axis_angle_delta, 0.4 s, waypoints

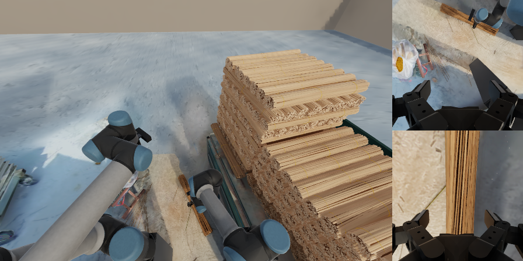R 396 18 141, -1 -1 -100, 43 -90 1, 85. L 332 299 1043, -2 2 -100, -68 -74 0, 85. Camera -94 27 1697, 69 -3 -72, -5 -100 0

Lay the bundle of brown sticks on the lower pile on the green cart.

right position: 5.4 2.2 0.1; rotation: 0.76 -0.41 -0.50 1.0; gripper: 8.5
